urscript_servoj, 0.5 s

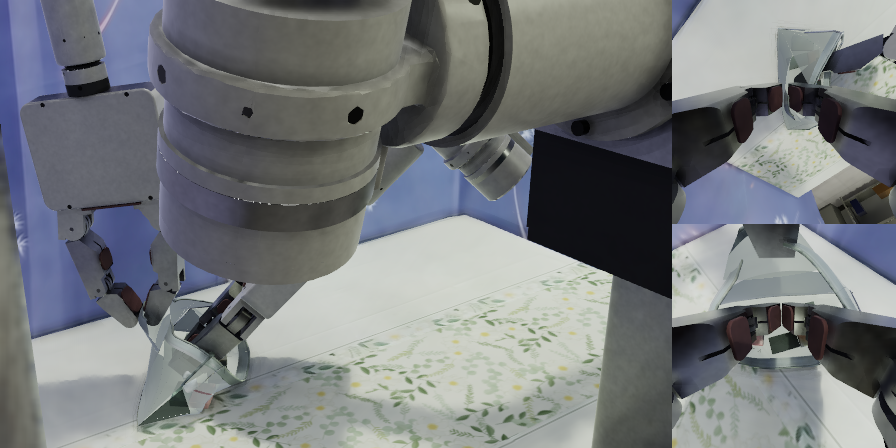R joints -20 103 144 74 23 -38 -93, 543 221 16, 43 51 -75, 75 -66 -3, 17. L joints 165 -105 -74 -36 153 75 39, 568 253 79, -9 -10 -99, -67 -73 14, 17. Camera -342 628 582, 75 -55 -37, -59 -81 0
servoj([-0.3526, 1.7908, 2.5144, 1.2980, 0.3977, -0.6545, -1.6317]) # right
rq_move(213) # right
servoj([2.8882, -1.8330, -1.2886, -0.6269, 2.6648, 1.3165, 0.6863]) # left
rq_move(213) # left

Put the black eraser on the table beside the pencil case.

servoj([-0.3419, 1.7362, 2.5071, 1.4137, 0.3350, -0.7143, -1.5765]) # right
rq_move(214) # right
servoj([2.8880, -1.8326, -1.2894, -0.6269, 2.6622, 1.3170, 0.6863]) # left
rq_move(214) # left
